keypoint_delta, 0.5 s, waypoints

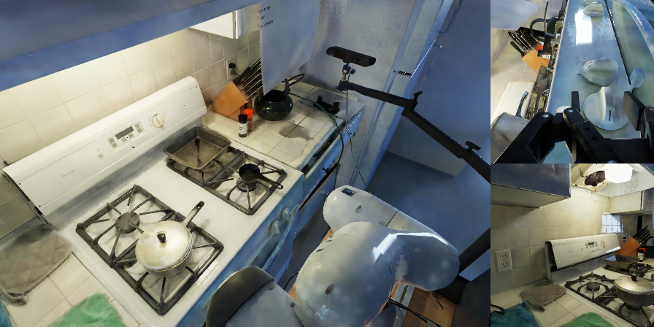R -72 836 257, 24 2 97, 21 97 -7, 50. Camera 780, 0 68 73, 100 0 0

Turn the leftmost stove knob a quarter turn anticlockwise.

R506506481505509500504500498
